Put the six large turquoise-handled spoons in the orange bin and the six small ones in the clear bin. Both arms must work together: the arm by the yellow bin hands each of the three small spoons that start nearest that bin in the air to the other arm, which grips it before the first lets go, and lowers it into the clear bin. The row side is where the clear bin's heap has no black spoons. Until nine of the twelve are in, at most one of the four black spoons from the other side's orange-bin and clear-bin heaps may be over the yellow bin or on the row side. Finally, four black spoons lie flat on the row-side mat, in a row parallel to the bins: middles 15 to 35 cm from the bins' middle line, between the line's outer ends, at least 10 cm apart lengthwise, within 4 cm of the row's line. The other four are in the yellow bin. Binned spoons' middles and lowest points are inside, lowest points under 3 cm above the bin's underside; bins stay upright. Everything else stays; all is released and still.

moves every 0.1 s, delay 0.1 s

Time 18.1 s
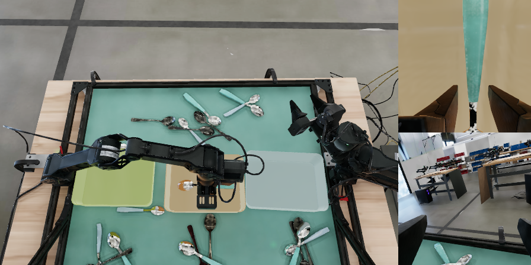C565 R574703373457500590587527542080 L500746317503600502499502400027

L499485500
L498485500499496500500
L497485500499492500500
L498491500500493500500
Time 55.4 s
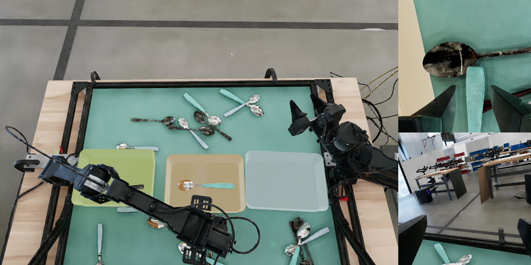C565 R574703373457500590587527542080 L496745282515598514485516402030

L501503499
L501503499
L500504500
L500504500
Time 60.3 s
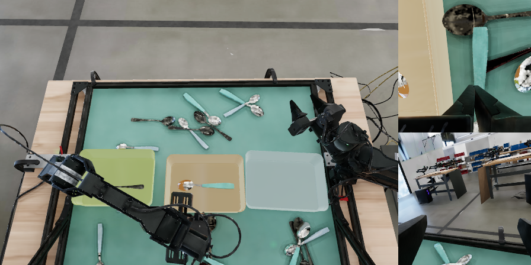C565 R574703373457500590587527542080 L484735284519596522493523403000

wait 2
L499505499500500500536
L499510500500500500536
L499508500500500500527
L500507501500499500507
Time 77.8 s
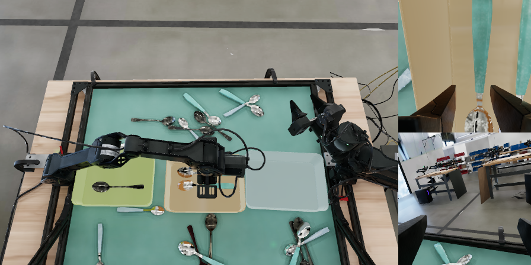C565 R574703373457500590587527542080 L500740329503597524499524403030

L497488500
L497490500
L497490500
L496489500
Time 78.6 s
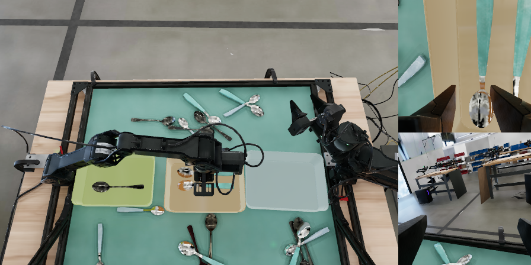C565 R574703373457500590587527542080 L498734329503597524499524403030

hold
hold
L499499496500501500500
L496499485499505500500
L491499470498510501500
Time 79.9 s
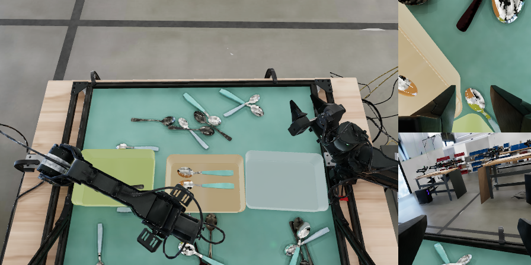C565 R574703373457500590587527542080 L466732283504600508433509427030

L427507462495532505500
L428508472496530504500
L432509481496528504500
L438509489496526504500
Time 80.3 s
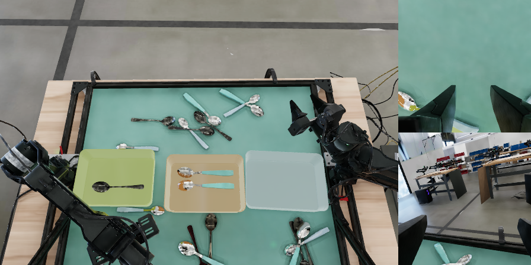C565 R574703373457500590587527542080 L438735270500600501408500461030

L447509495497523504500
L456508499498518503500
L468506501498513502500
L482504501498508501500
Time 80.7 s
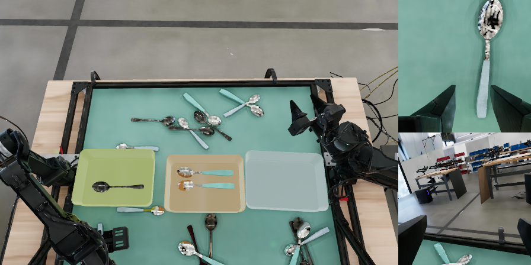C565 R574703373457500590587527542080 L419738269495600498401494487030

L493502500499503501500
hold
hold
hold
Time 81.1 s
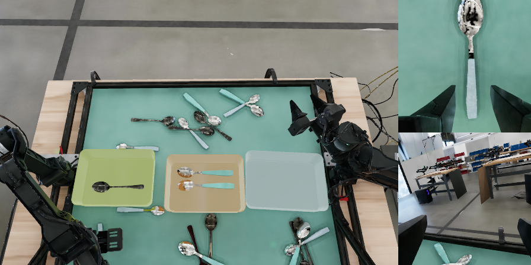C565 R574703373457500590587527542080 L418738269494600497401494490030

hold
L499505500
L498510500500500502500
L498509500
L498508500
L499509500500500501500
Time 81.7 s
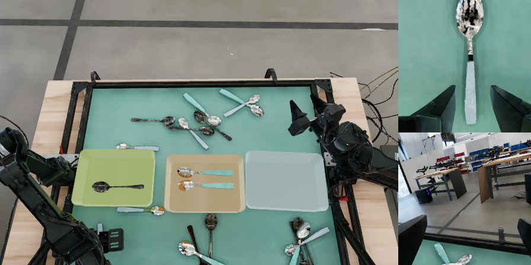C565 R574703373457500590587527542080 L417741269492600497401492489030

L499508499500500502500
L499507500
L499507500500499502500
L499507500
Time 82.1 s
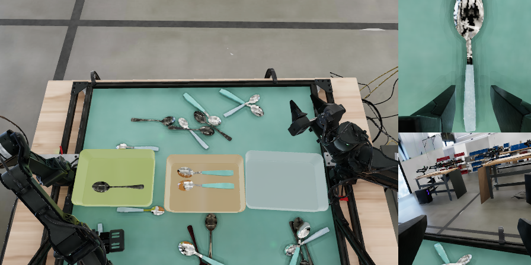C565 R574703373457500590587527542080 L417745269490599497401490489030

L499504500
L500504500
L500505500500500501500
L500506500
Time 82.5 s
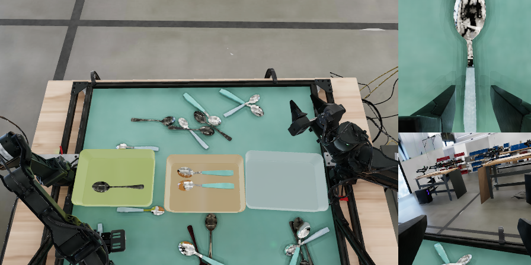C565 R574703373457500590587527542080 L416746269489599497401489488030

L500505500499500502500
L500503500
L500503500
L500503500
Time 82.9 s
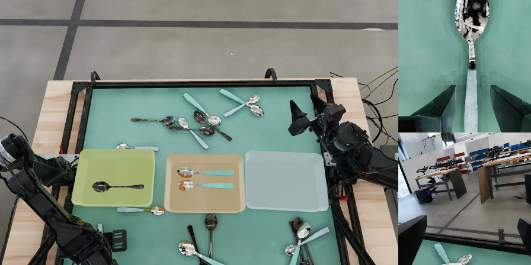C565 R574703373457500590587527542080 L417748269487599496402487488030

L500504500
L499504500
L500504500
L500504500
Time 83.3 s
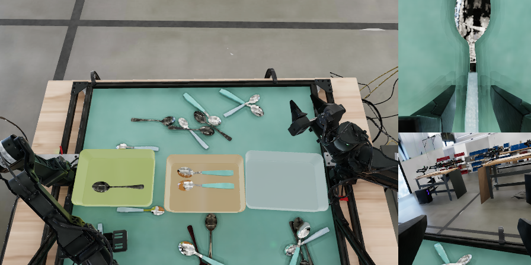C565 R574703373457500590587527542080 L416749269487599496402487488030

L500504500
L500504500
L500504500
L500503500
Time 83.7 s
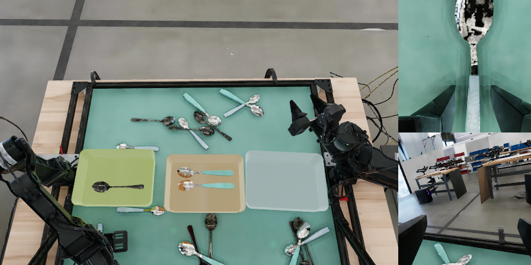C565 R574703373457500590587527542080 L417751269487599496402487488030

hold
hold
hold
hold
L499501501501500500469
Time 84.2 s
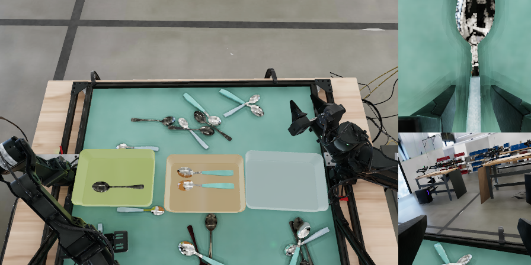C565 R574703373457500590587527542080 L417751269487599496402487488030

L500501501501500500469
L500500500500500500482
L501499499500500500491
L500500500500500500491
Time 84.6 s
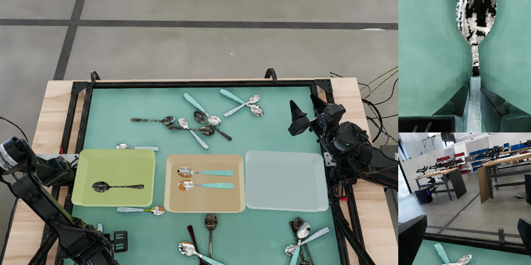C565 R574703373457500590587527542080 L416752269487599497402487488009

L500500500500500500491
L500495501
L500489500
L500485499
L499486500
L500486500
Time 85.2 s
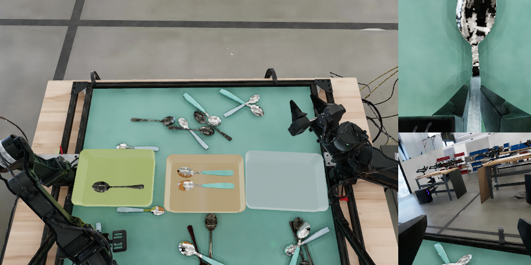C565 R574703373457500590587527542080 L416747269487599497402486488009

L500486500
L500486500
L500486500
L500485500
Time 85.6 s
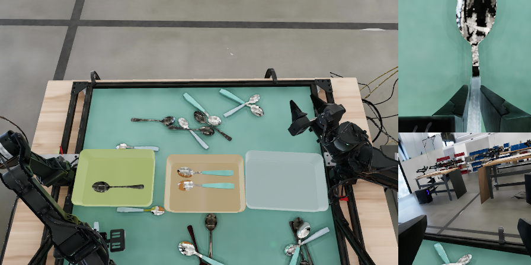C565 R574703373457500590587527542080 L416741269487599497402487488009

L500485500
L501491499
L501497499
hold
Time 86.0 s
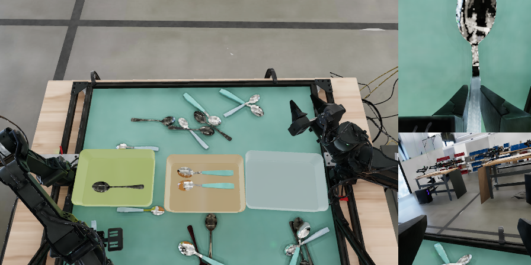C565 R574703373457500590587527542080 L416738269487599497402487488009

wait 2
L502500499499499499491
L509499497497496498491
L518499494494493496491
L528497491491489493491
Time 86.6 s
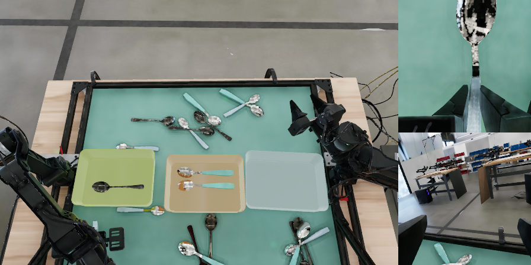C565 R574703373457500590587527542080 L420738268490599492402489484009

L538494490488486490491
L547491492486483489491
L554486494484481487491
L561481498483479485491
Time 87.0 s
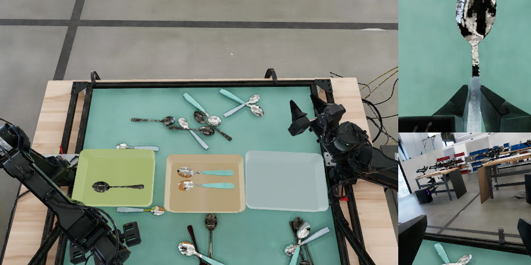C565 R574703373457500590587527542080 L438734265509596474407498463009

L567475504481478484491
L570469512481477482491
L571462520481477480491
L569456528481477479491
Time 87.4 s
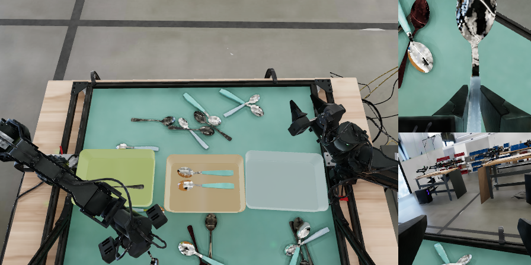C565 R574703373457500590587527542080 L465723269542580458424506435009

L566451538481477478491
L559446545482478478491
L552443551483479477491
L543442554485481477491
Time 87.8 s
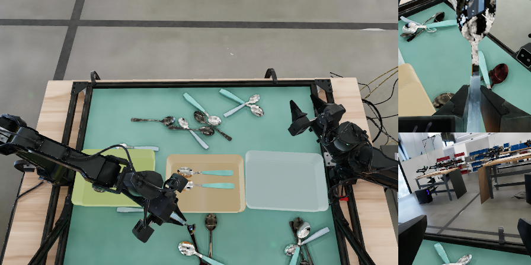C565 R574703373457500590587527542080 L490702286576551460451506413009

L533442556487483477491
L524445555489484479491
L516448552490486480491
L509453547492488482491
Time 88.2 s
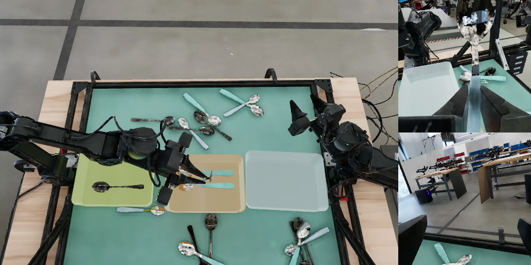C565 R574703373457500590587527542080 L501681308595519475474502404009

L503460541494491484491
L500468533496493487491
L499476524497495490491
L499485513498497494491
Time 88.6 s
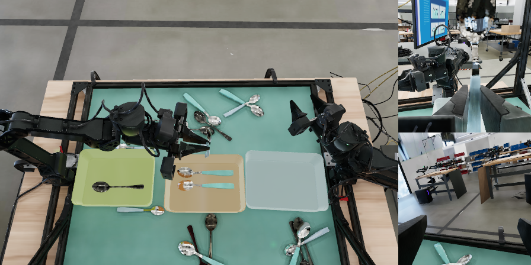C565 R574703373457500590587527542080 L502667323599499485485499401009

L499494505
hold
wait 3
R497498499500499500500
R489493496501495499500
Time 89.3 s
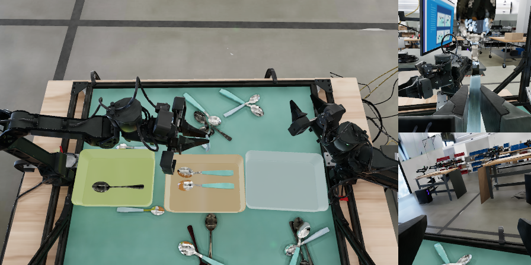C565 R574703373456500590587527542080 L502666324599497486486499401009

R478484491502489498500
R467478485502483497500
R457473478503478496500
R449470473504475496500
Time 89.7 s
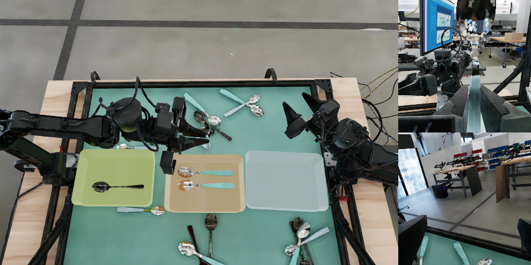C565 R562695368438500579577523560080 L502666324599497486486499401009

R442468467505473496500
R438468461506472496500
R437471456506471497500
R437476452507471497500
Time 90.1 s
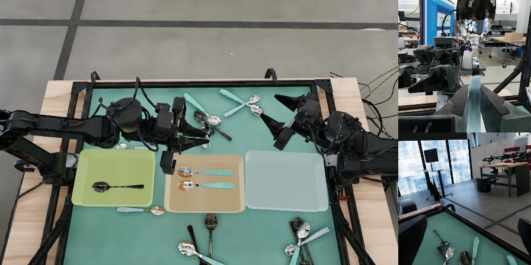C565 R537683353413500549549514586080 L502666324599497486486499401009

R440480449507472498500
R446486448506474498500
R454490451505477499500
R463494458505481500500
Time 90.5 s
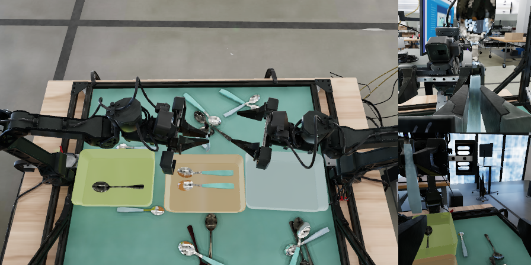C565 R514679333401502515515505599080 L502666324599497486486499401009

R474497467504485501500
R485498480502491501500
R494499491501497500500
R498499498
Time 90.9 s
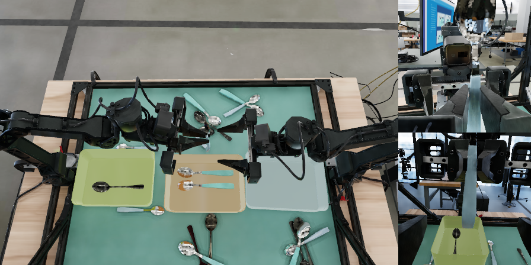C565 R507678324400501501501501600080 L502666324599497486486499401009

hold
hold
hold
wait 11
R498499500499500500460
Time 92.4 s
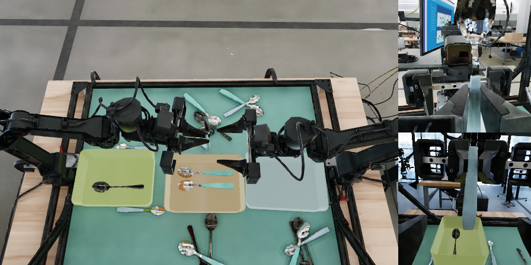C565 R507678324400501501501501600080 L502666324599497486486499401009

R495498500499500500460
R494498499500499500471
R494498500500500500490
R495498500
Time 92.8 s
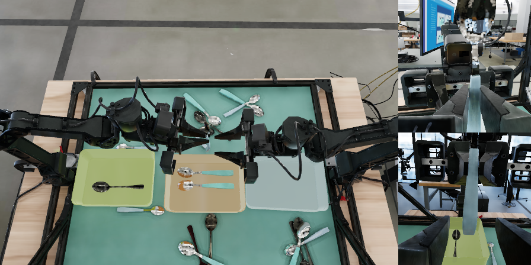C565 R505677324400501501501501600038 L502666324599497486486499401009

R495498500
R497499500
R497499500
R496499500
